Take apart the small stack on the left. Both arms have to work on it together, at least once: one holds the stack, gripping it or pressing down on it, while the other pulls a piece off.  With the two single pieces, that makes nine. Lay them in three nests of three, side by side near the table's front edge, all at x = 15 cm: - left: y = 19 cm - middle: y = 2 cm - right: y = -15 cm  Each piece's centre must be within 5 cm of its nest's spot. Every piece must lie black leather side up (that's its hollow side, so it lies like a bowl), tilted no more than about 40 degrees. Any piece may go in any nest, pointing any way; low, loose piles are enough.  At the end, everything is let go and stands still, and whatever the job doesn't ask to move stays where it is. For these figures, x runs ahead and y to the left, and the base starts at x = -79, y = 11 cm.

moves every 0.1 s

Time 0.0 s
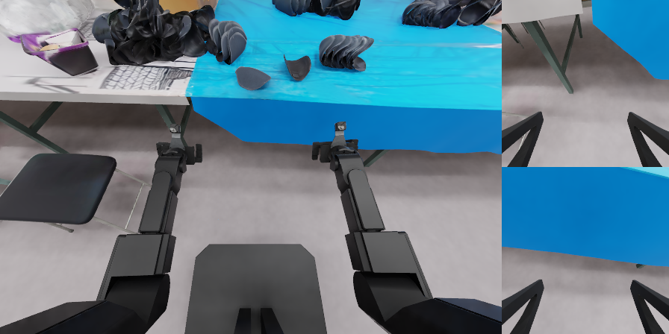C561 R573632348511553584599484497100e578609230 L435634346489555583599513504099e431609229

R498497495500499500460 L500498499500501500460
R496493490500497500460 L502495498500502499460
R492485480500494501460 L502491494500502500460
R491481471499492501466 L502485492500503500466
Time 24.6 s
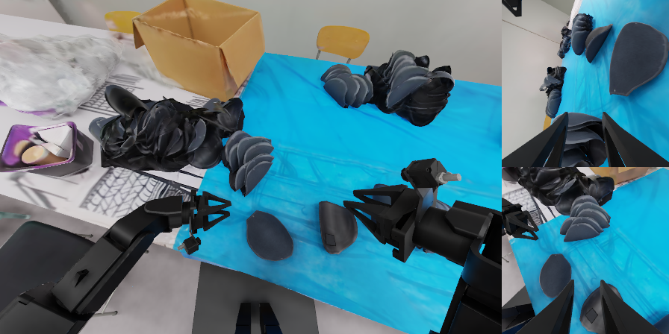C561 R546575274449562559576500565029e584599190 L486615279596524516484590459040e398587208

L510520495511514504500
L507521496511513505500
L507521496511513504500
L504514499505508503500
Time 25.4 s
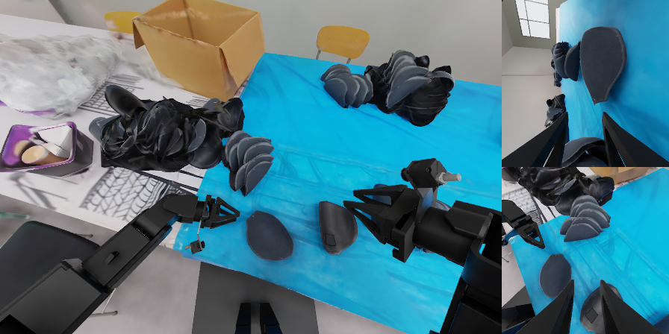C561 R546575274449562559576500565029e584599190 L490625277595531495469595491040e399589220

L503507500502503502500
L505507497504506501500
L506508498505506501500
L506508500504504502500
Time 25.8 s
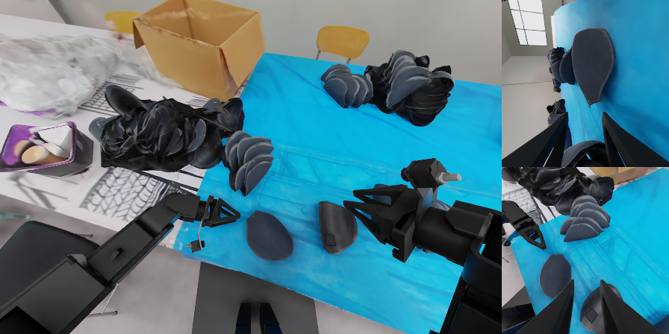C561 R546575274449562559576500565029e584599190 L491628277594534491466594499040e399589222

L507506499503504501500
L508504499503505500500
L506503500501503500500
L505502500
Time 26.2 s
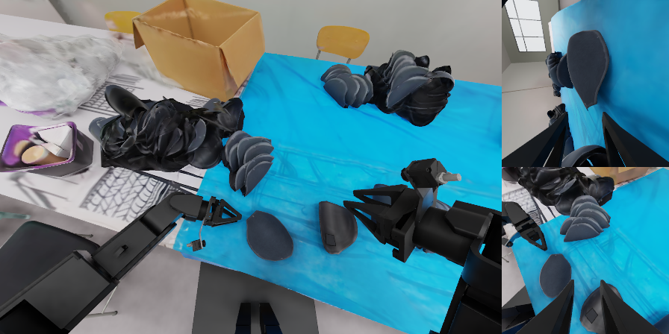C561 R546575274449562559576500565029e584599190 L491629276593535488465594503040e399589224

L505501499
L505500499
L505500499
L504499500
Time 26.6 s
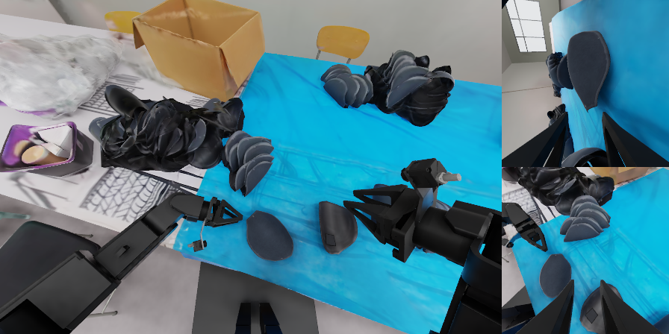C561 R546575274449562559576500565029e584599190 L492629276593534488466594503040e400590224

hold
hold
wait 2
L503500500
L505501500
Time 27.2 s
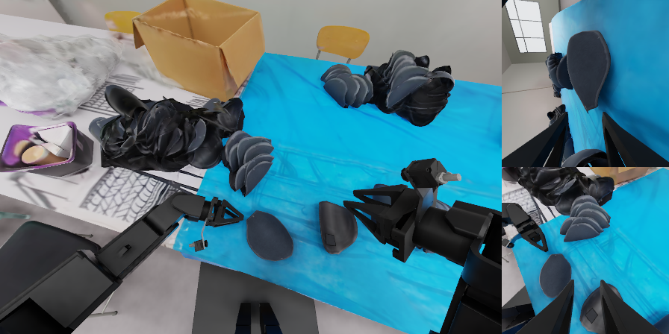C561 R546575274449562559576500565029e584599190 L493629276593534488466594504040e400590224

L509503499
L512504499
L516505498
L517505498
